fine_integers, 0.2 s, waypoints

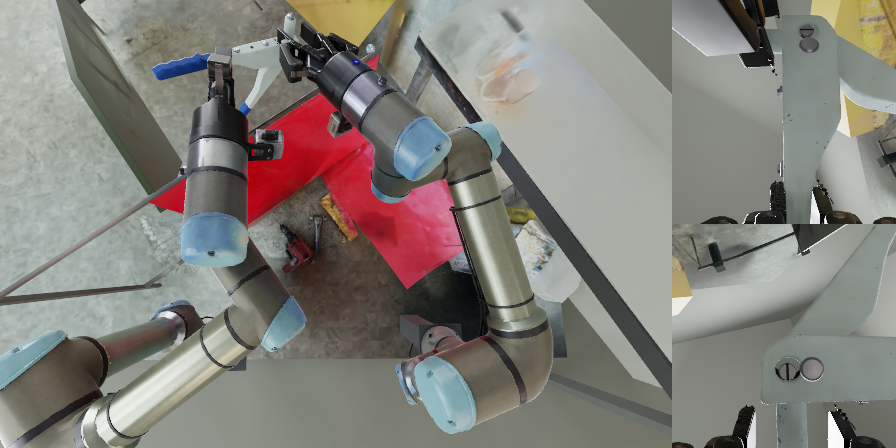R 675 73 1148, 76 62 -19, -53 77 35, 44. L 613 181 1163, 98 9 -19, -20 26 -94, 16. Camera 290 11 1568, 15 -2 -99, 0 -100 2
67530,7316,114847,-2858,18056,7533,4411,61342,18061,116342,-11736,14189,-8580,1619

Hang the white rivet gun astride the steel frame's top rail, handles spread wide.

66595,6575,115229,-2869,18013,7533,4391,61335,18060,116340,-11729,14179,-8594,13
